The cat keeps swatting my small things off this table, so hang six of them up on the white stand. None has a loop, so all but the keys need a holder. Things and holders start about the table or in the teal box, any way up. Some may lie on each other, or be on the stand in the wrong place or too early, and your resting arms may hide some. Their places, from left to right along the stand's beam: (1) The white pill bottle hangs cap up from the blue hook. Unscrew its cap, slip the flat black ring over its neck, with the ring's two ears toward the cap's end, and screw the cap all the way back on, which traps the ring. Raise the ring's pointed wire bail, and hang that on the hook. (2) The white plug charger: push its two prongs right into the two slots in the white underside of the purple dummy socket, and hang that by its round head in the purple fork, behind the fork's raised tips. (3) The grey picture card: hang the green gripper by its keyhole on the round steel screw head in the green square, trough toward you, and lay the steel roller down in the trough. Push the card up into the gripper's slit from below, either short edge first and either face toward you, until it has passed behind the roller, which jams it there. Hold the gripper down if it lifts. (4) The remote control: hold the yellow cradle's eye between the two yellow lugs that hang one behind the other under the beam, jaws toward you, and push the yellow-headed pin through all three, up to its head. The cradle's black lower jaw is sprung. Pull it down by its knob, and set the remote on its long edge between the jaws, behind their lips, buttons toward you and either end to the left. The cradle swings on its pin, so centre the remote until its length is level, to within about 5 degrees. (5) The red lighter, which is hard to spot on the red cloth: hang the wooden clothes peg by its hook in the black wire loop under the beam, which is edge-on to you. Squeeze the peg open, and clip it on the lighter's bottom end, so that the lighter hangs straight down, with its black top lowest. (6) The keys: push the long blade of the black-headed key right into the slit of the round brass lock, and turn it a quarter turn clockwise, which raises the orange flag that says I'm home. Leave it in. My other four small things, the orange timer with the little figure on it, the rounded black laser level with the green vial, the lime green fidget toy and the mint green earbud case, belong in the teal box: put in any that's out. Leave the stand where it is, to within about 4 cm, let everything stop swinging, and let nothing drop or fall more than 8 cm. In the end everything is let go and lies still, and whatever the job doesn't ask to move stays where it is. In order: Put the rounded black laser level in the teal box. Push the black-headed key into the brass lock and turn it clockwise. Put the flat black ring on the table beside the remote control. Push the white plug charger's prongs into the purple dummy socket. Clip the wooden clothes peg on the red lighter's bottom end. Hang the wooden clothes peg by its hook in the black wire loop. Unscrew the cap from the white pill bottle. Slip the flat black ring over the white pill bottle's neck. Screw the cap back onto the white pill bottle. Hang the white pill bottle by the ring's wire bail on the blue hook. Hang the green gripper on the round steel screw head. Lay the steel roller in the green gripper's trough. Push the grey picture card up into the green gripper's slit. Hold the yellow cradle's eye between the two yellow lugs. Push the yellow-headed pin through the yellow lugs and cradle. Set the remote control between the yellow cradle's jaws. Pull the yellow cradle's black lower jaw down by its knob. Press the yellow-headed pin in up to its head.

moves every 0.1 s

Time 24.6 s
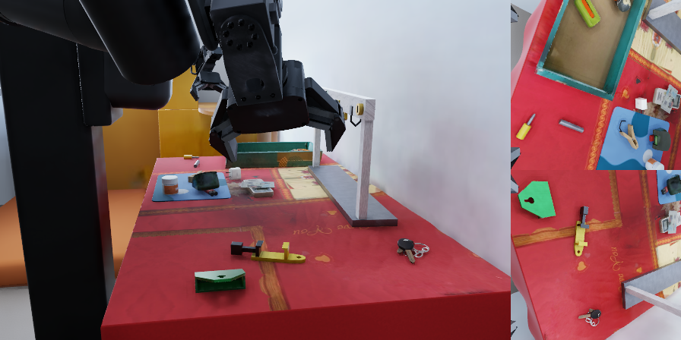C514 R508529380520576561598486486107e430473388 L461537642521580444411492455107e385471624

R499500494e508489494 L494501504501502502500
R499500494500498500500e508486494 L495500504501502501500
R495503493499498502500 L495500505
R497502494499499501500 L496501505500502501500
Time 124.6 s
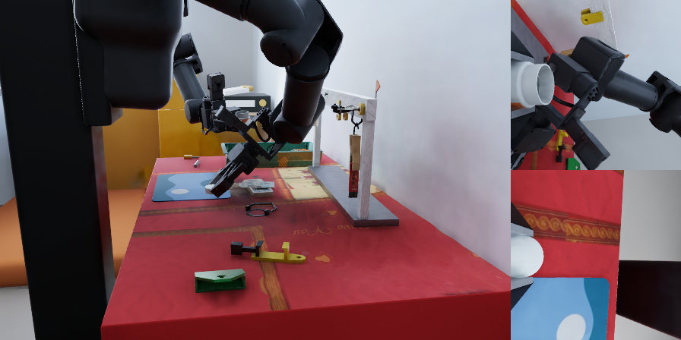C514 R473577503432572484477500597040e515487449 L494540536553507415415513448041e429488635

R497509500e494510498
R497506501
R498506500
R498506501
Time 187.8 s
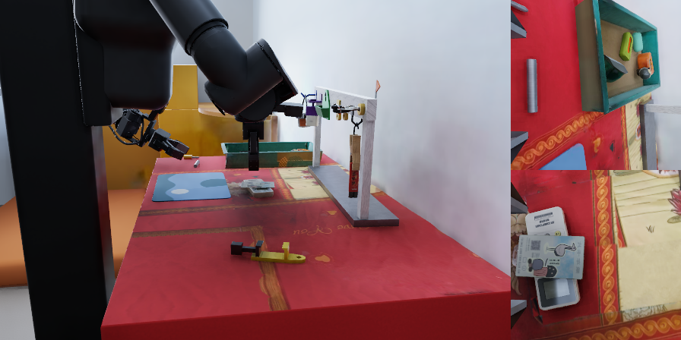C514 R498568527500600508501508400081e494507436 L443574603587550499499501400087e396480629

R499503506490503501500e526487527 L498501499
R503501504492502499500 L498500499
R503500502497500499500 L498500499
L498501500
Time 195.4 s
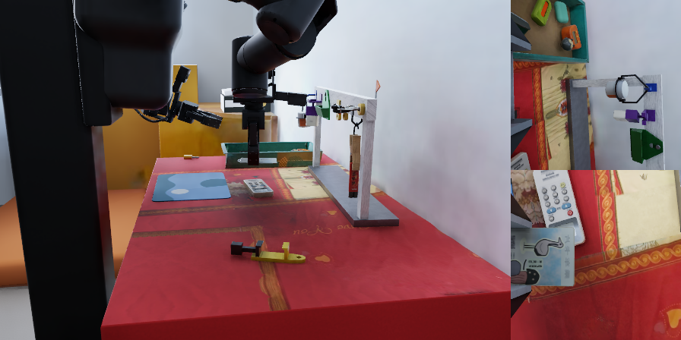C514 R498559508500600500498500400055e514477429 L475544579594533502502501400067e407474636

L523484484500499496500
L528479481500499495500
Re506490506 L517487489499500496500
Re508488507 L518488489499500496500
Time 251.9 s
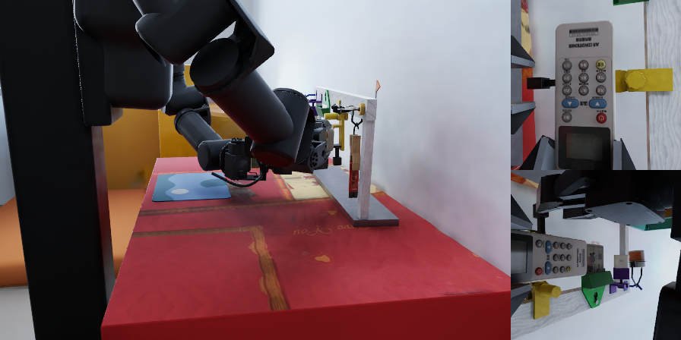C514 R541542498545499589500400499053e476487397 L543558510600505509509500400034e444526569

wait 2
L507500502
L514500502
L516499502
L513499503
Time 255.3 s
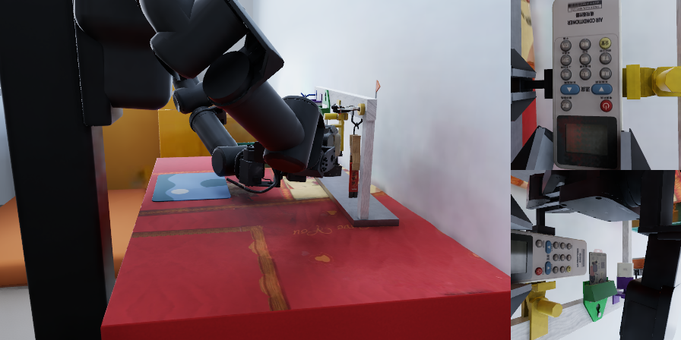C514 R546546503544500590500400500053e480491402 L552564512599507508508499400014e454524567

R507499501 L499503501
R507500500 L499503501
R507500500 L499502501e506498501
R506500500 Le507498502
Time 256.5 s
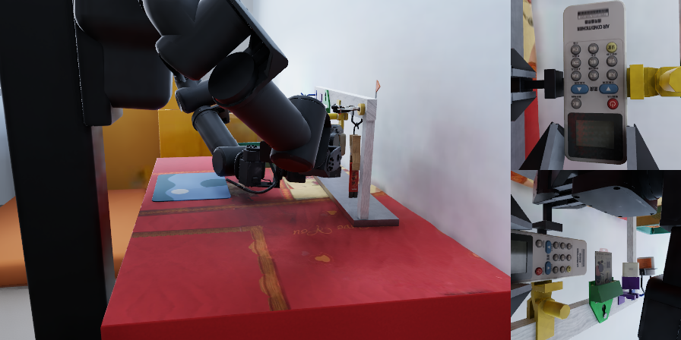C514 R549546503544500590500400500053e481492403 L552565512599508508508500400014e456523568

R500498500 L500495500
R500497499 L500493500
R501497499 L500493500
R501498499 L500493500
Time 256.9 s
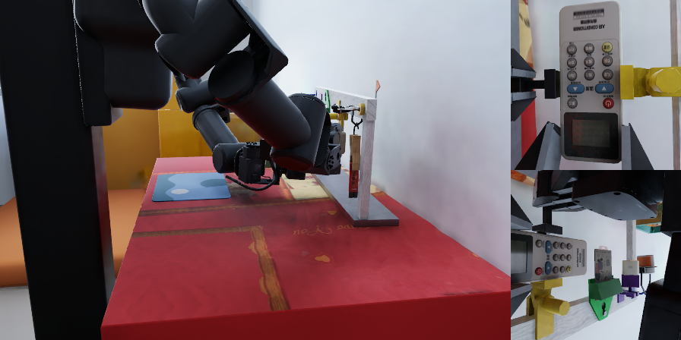C514 R549545503544500590500400500053e481491403 L552563512599508508508500400014e456523570

R500498499 L500493500
R500498499 L501494500
L501496500
L501498500
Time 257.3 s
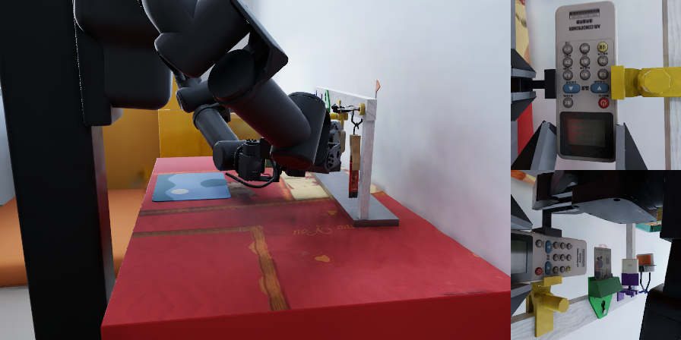C514 R549544503544500590500400500053e481491402 L552561512599508507507500400014e456523571

hold
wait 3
L501499500500499500514
L501499500500499500514
L500499499500500500512
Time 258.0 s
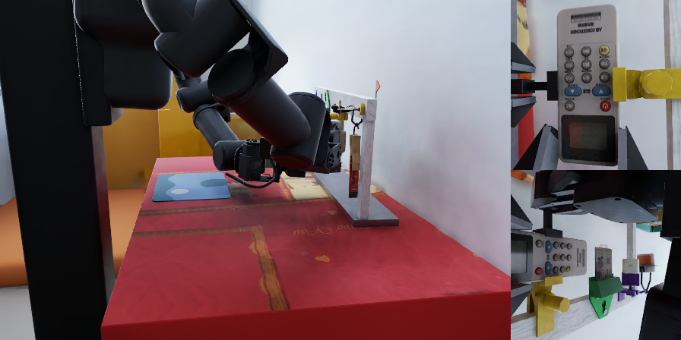C514 R549544503544500590500400500053e481491402 L552561512599508508508500400024e456523571

L500498498
L501497498
L501498498
L501497498
R500500500500500500514 L501497498
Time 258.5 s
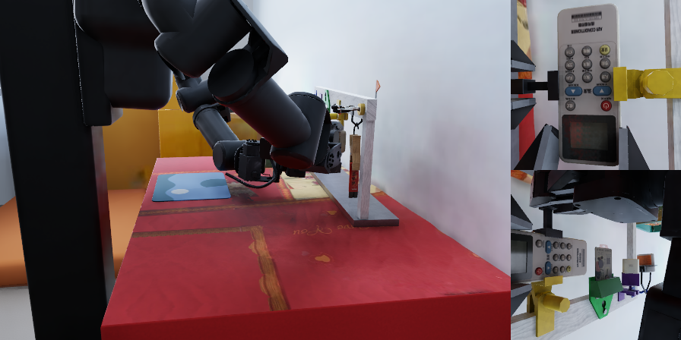C514 R549544503544500590500400500053e481491402 L552562512599508509508500400027e456523571

R500500500500500500507 L501497498
R500500500500500500513 L501497498
R500500500500500500507 L501497498
R500500500500500500505 L501497498
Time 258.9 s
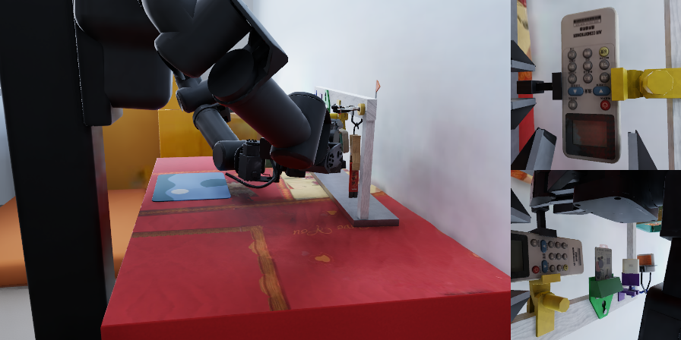C514 R549544503544500590500400500066e481491402 L552562512599508509509500400027e456523571

L500497498
L500498498
hold
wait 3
R496500491 L487499499
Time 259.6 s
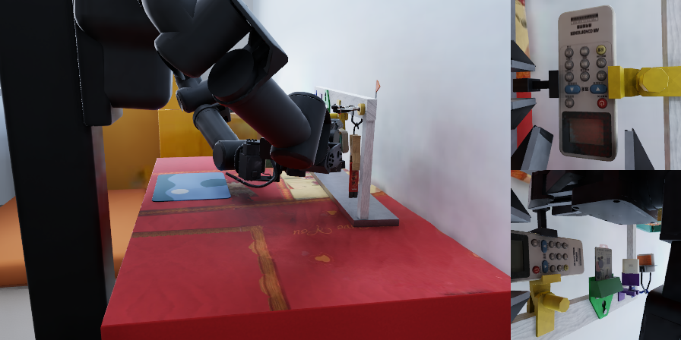C514 R549544503544500590500400500066e481491402 L552561512599508508508500400027e456523571

R491500482 L474498498
R488503478 L466494497500501499500
R487503479 L465487497
R491503487 L478491498
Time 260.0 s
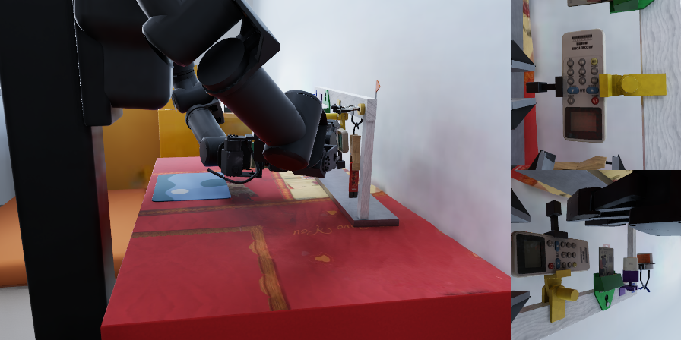C514 R545543494545500589499400500066e478487398 L540557511599506508508500400027e451524577

R492503490 L488483498500501498473
R491501489 L492472500501500496473
R490502486 L491465499500500496485e489501512
R493502492 L494478499e487502506
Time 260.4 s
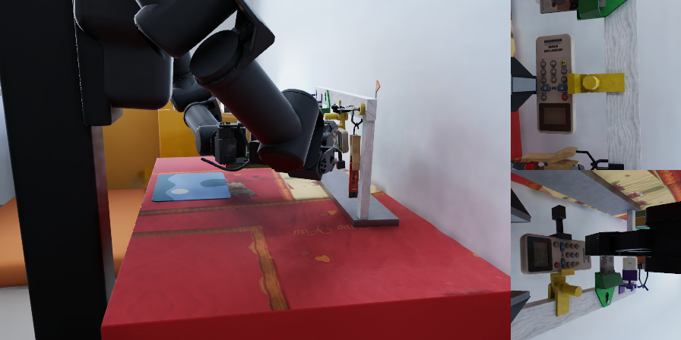C514 R543543490545500589499400500066e476484396 L536546510600501508508500400000e449524581

R496503497 L497481502
R497502500 L498478502
R498502500 L499475501499500499500
R498502500 L499480501e492501503
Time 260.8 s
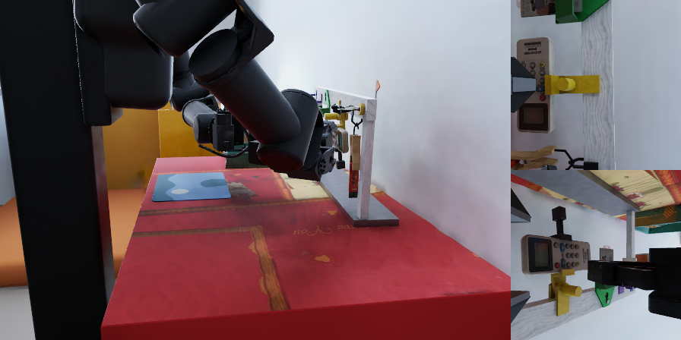C514 R543543489545500589499400500066e476484396 L536538511600501508508500400000e447524583

R498502500 L500484501e490502501
R498502500 L498491502
R498502500 L502493501
R498502500 L504494501
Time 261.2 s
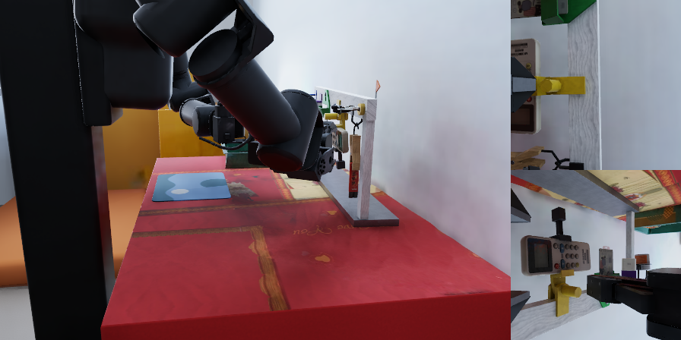C514 R543544489545500590500400500066e476484396 L536534511600501508508500400000e445524584

L505494501
L505494501
L504495501e496501498
L504495500e495501497
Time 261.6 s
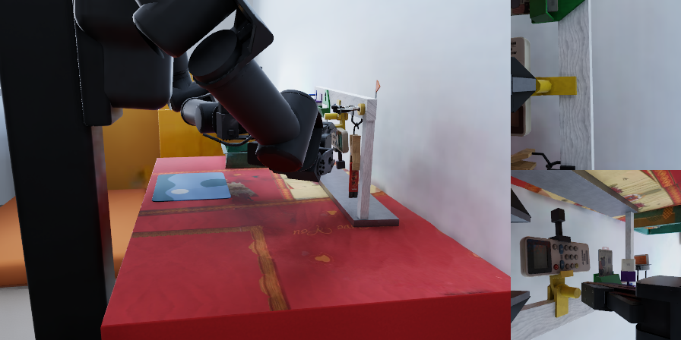C514 R542544489544500590500400500066e476484396 L538531511600501508508500400000e446524584

L503497500
L502497500
hold
hold
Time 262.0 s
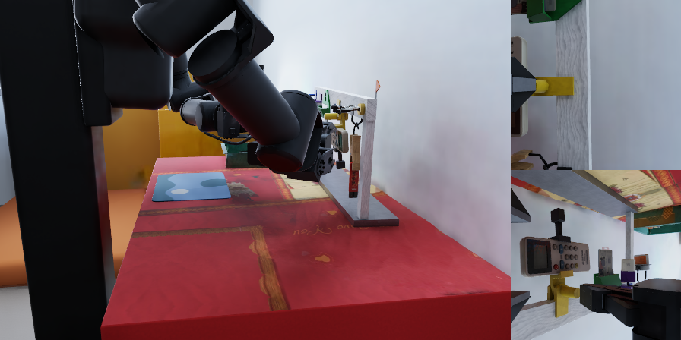C514 R542544489544500590500400500066e476484396 L539531511600501508508500400000e445525583

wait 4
L502500500
L505500501
L505500501
L505501501
L505501500501500499500
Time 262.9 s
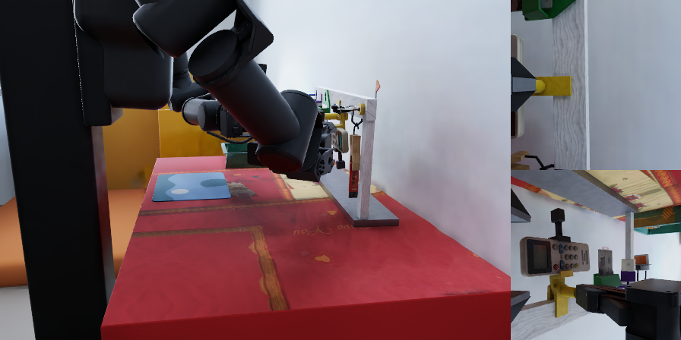C514 R542544489544500590500400500066e476484396 L541530511600501508508500400000e446524583

L505501501
L504501501
L502500500
hold
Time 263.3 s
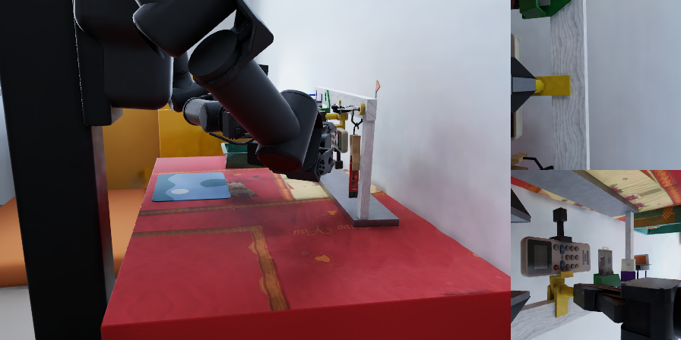C514 R542544489544500590500400500066e476484395 L542531511600500508508500400000e447524583

L500500500
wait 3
R492500493 L492500499
R484500487 L483500499
R481501484 L473502497500501501527
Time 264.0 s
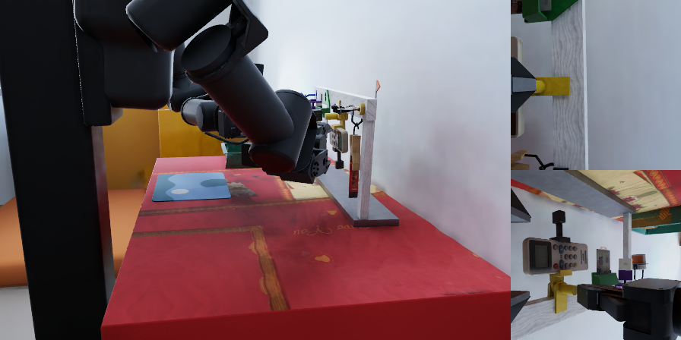C514 R538544486545500590499400500066e474482394 L538530511600499508508500400003e445525583

R484501487 L471503497500501501527
R488501490 L475503498500500500520
R491500492 L480503498500500500538e481502499
R492499493 L483502498500500501534e480502498
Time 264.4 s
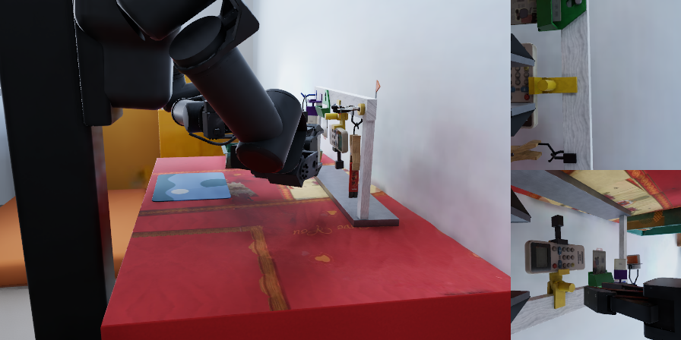C514 R534544482544500590500400500066e472479392 L529530510600499507507501400046e439525584

R494500495 L486503500500500501523
R495500496 L489501500500500500506
R496500497 L490501500
R497500497 L491501498
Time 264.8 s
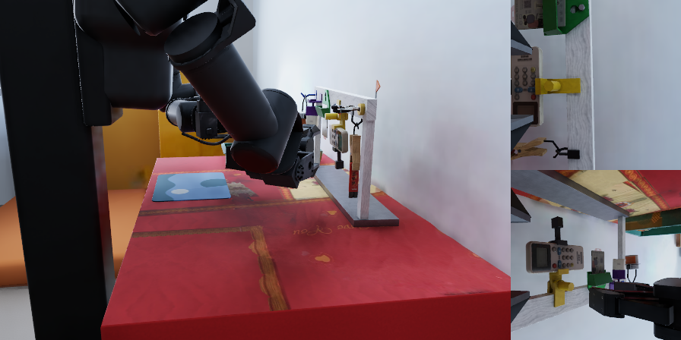C514 R532544481544500590500400500066e471478391 L525530510600499508508500400060e435525584

R497499497 L492502499e487501497
R497499497 L492502499e486501497
R497500498 L492502500
R498500499e499499499 L496500500e500500502
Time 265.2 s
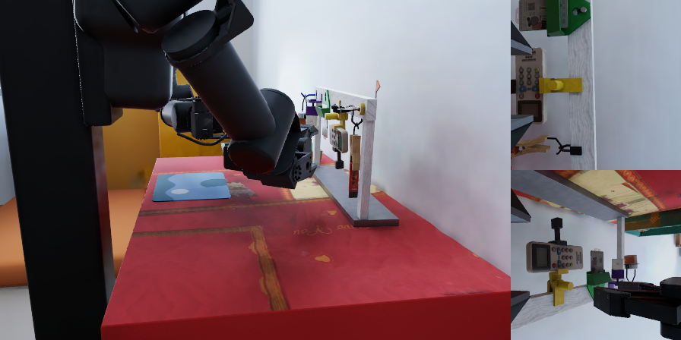C514 R531544480544500590500400500066e471477390 L523530510600500508508500400060e432526584

R499500499 L497501500
L498501500
L498501500
hold
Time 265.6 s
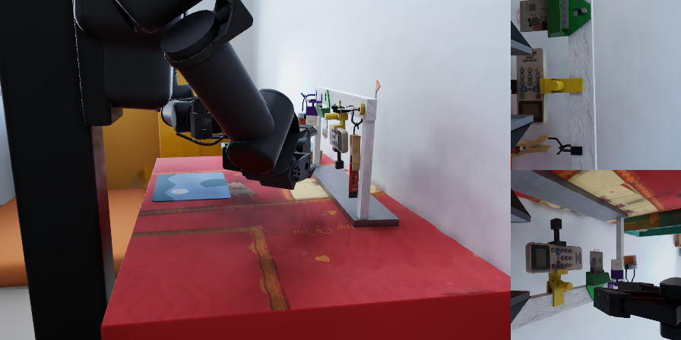C514 R530544480544500590500400500066e471477390 L522530510600500508508501400060e433525584

hold
hold
hold
hold
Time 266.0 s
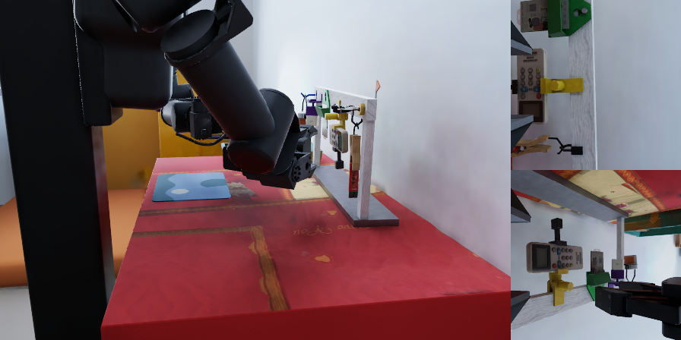C514 R530544479544500590500400500066e471477390 L522531510600500508508501400060e433525584

hold
hold
hold
hold
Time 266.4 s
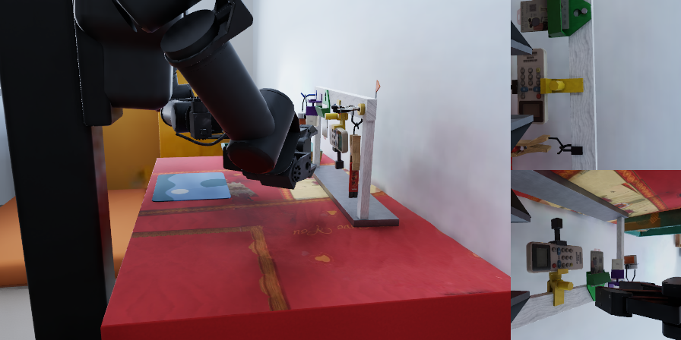C514 R531544479544500590500400500066e471477390 L522531510600500508508501400060e433525584

hold
hold
hold
hold
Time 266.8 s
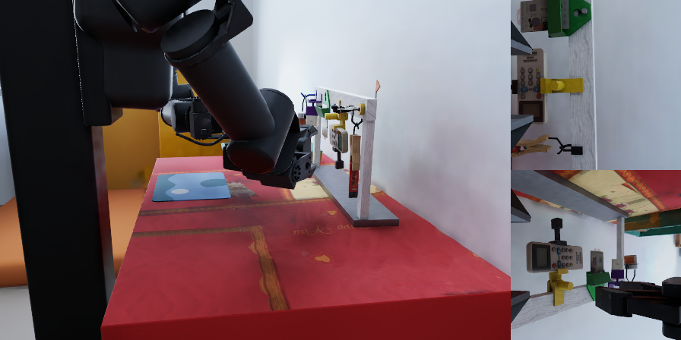C514 R531544479544500590500400500066e471477390 L522531510600500508508501400060e433525584

done
